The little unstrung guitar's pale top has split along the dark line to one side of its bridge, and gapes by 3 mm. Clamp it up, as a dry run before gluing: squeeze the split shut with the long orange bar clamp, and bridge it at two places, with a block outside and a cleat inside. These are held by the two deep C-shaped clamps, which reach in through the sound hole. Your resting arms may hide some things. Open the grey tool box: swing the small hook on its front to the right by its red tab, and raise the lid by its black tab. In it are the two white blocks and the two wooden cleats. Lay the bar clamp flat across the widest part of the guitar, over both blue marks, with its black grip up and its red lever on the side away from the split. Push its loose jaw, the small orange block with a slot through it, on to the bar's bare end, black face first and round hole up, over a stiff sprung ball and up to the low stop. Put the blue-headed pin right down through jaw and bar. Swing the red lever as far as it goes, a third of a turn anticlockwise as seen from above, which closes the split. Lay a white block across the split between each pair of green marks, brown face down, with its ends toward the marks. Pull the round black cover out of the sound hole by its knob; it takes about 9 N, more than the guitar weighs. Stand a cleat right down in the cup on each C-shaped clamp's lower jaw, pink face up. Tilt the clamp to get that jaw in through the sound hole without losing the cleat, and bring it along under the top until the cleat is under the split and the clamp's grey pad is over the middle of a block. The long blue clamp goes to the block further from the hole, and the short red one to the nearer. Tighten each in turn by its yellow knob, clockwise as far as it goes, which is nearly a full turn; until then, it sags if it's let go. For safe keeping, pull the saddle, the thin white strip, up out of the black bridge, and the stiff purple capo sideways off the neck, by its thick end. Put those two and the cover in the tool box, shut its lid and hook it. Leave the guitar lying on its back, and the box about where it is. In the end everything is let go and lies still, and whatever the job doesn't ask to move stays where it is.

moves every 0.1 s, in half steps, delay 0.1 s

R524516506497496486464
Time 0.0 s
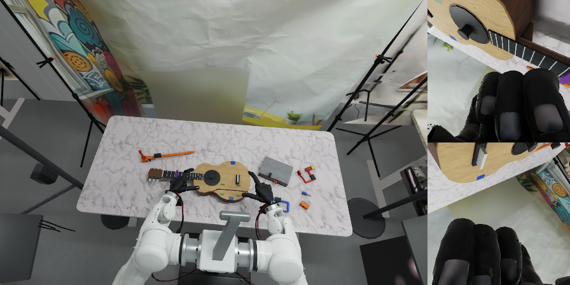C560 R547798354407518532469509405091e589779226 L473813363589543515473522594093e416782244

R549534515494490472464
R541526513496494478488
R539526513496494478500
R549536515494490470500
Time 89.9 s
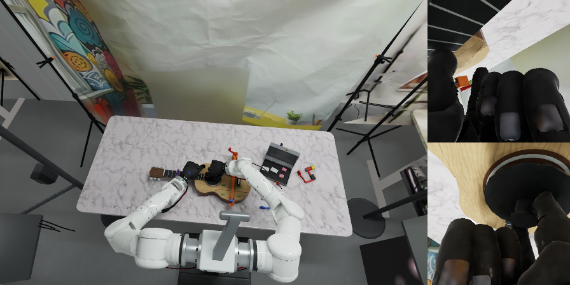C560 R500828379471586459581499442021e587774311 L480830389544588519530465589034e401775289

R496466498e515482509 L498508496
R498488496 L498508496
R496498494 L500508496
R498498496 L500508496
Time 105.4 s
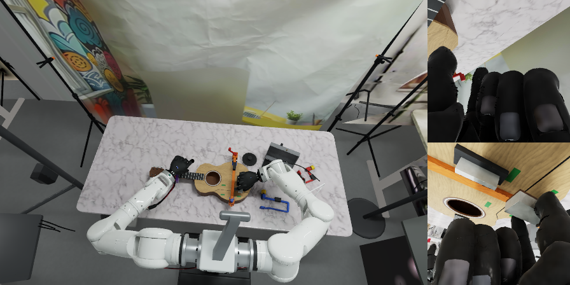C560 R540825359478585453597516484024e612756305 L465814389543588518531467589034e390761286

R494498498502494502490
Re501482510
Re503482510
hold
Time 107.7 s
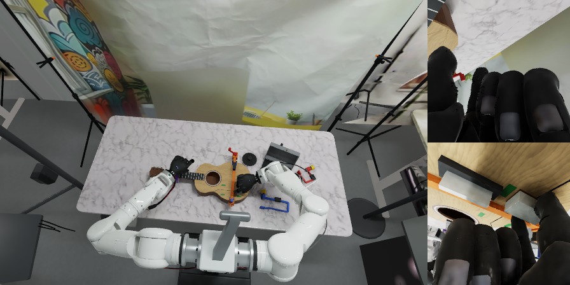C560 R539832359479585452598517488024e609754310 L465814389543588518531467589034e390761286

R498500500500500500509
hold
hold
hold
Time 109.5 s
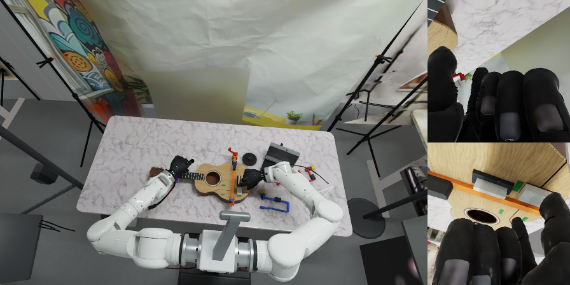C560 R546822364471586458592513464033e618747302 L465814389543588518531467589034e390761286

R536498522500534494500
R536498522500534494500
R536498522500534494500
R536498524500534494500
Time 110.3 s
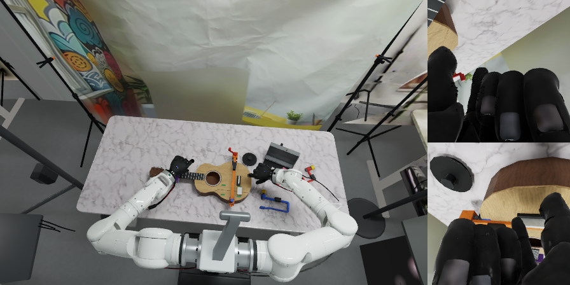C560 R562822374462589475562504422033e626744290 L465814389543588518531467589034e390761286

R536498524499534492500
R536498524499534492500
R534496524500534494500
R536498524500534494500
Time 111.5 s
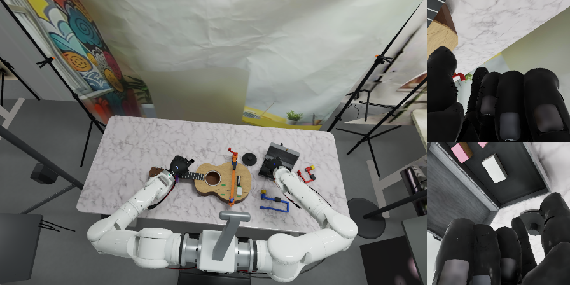C560 R584826389466594501492498400033e626746288 L465814389543588518531467589034e390761286

R542538525499536492500
R527522514500522496500
R523520514500518496500
R529522518500524496500
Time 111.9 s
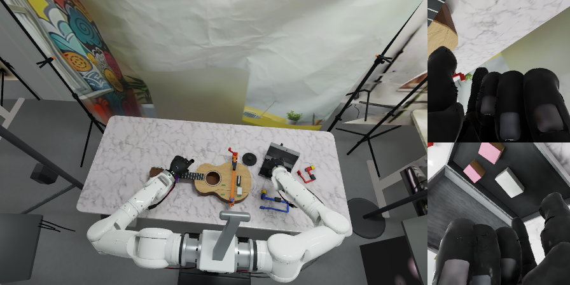C560 R590832393470595508470498405033e622751292 L465814389543588518531467589034e390761286

R525524516500522496500
R519514509500512496500
R517510507500510498500
R517510509500512498500
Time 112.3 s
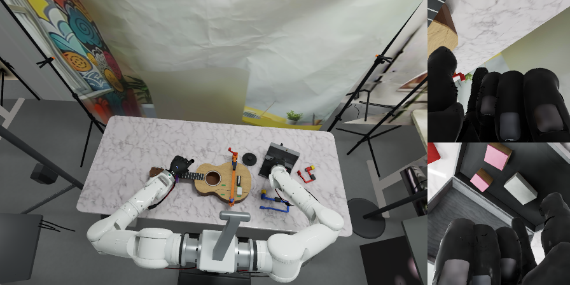C560 R595837396474596511457499410033e619754296 L465814389543588518531467589034e390761286

R515512509500512498500
R515510509500510498500
R515510507500510498500
R515508507500510498500
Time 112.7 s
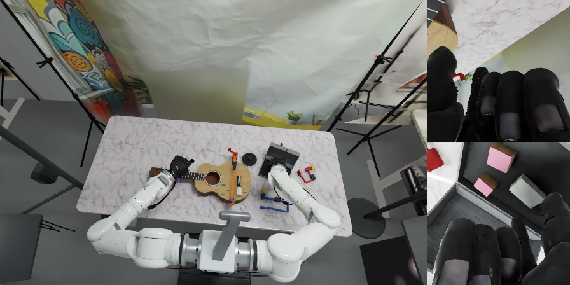C560 R597839398476596513451499413033e617756298 L465814389543588518531467589034e390761286

R513508507500510498500
R512506505500508498500
R508502503
R506498502
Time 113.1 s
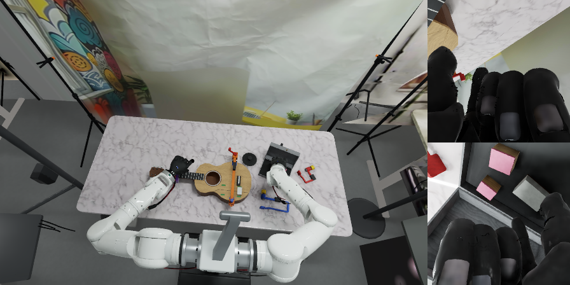C560 R599841399478597514446500416033e615757300 L465814389543588518531467589034e390761286

R504498502
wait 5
R500512504
R500524506
R500530502500498500500
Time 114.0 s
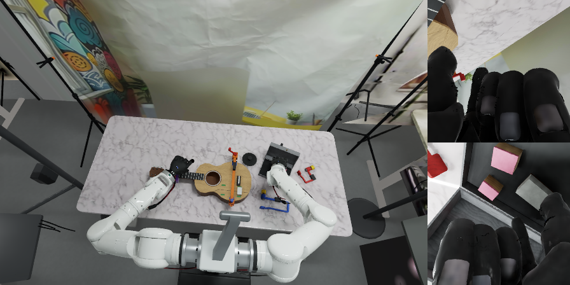C560 R599842400478597514445500416033e614758300 L465814389543588518531467589034e390761286

R502520500
R502516498
R498514500
R498516498
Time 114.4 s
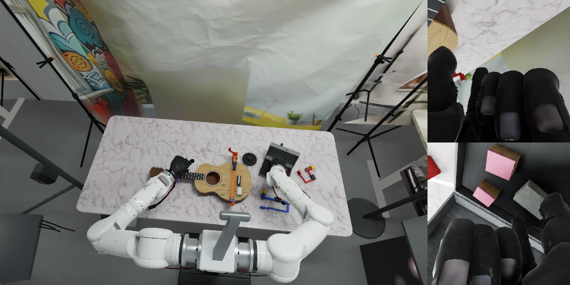C560 R600846400479597514445500416033e613760301 L465814389543588518531467589034e390761286

R498516500
R498518498
R498516498
R498512496
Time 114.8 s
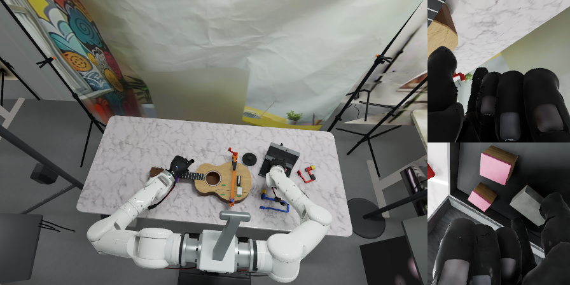C560 R600848401479597515445501416033e611761301 L465814389543588518531467589034e390761286

R498510494
R498506496
R498504498
R496504498
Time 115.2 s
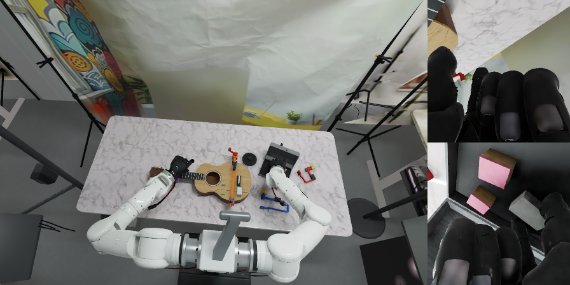C560 R600849400479597515445500416033e611762301 L465814389543588518531467589034e390761286

R496502498
R498502498
hold
R500502498500500500465
R500502498500500500465
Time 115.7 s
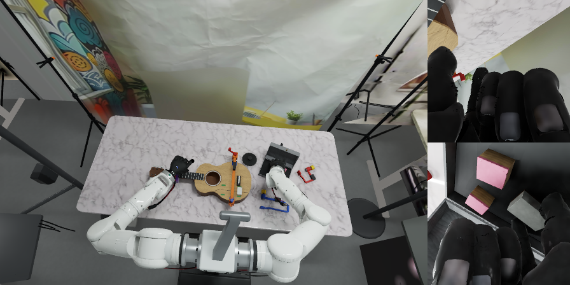C560 R599849400478597514446500416028e611762301 L465814389543588518531467589034e390761286

R500500500500500500480
R500500500500500500480
R500500500500500500480
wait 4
R500476500
R500452500
R490438501502494500490
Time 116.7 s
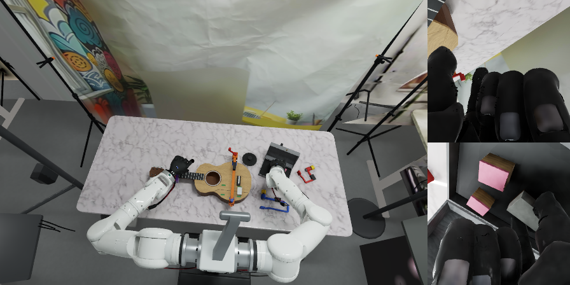C560 R600847399478597513446499416024e612760300 L465814389543588518531467589034e390761286

R478438498502486502490
R461444487502474502490
R449444481502466500490
R438448476500462500490
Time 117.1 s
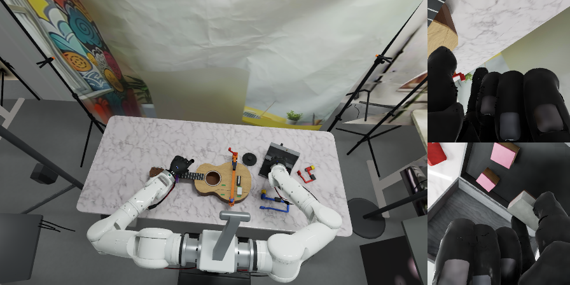C560 R595836397477597511457500410024e618754297 L465814389543588518531467589034e390761286

R436446478502462500490
R440446476502462500490
R440446476500460500490
R440450478502460500490
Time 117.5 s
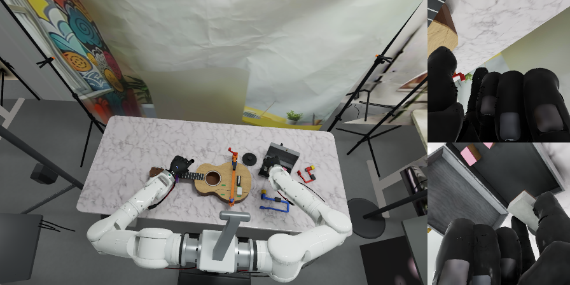C560 R583826392474597504484500401024e623748292 L465814389543588518531467589034e390761286

R440456478502462500490e511490481
R442470476502462500490e507498485
R442478476502462502490
R444488476500462502490
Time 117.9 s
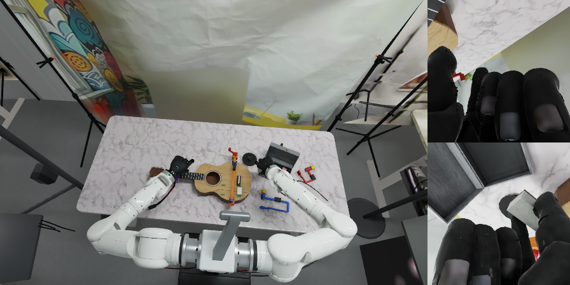C560 R571819387474597497512500401024e625746289 L465814389543588518531467589034e390761286

R444492478500462500490
R444496478502462500490
R442496478502462500490
R442496478502462500490
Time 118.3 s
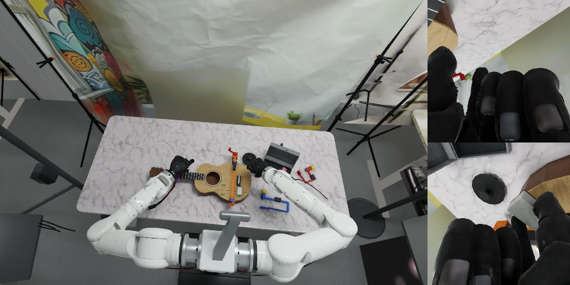C560 R559818381476597490539500408023e625745290 L465814389543588518531467589034e390761286

R442496478502462500490
R444498478500462500490
R446496480500462500490
R447498482502462500490
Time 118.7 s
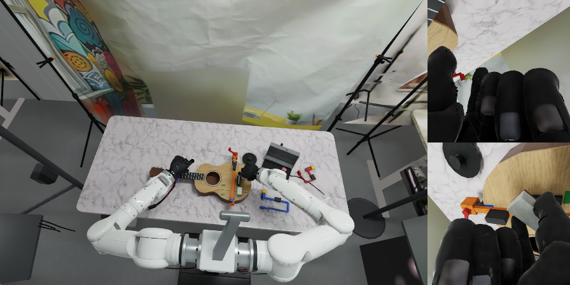C560 R547818375480597483564500423024e623746293 L465814389543588518531467589034e390761286

R446502480502464500490e483520521
R448508477500464500490e480522523
R446510480500464502490
R447514482502464500490
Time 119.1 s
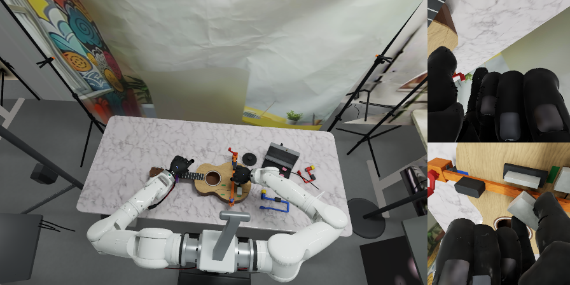C560 R537819370485597479581500441023e620749298 L465814389543588518531467589034e390761286

R446516480502462500490
R451514481500466500490
R463510487500472500490
R471508492500478500490
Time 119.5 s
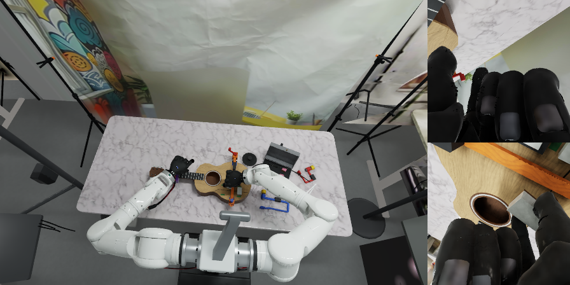C560 R524822365491597476595501468023e614752305 L465814389543588518531467589034e390761286

R484504497500488500490
R486504497500490500490
R486504497502488498490
R484502495502490500490
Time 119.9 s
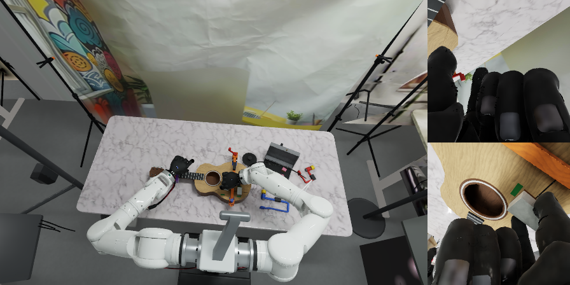C560 R520824363494597475598501478023e611753309 L465814389543588518531467589034e390761286

R488502497500492500490
R488502499500490500490
R488502499502490500490
R488502499502492500490
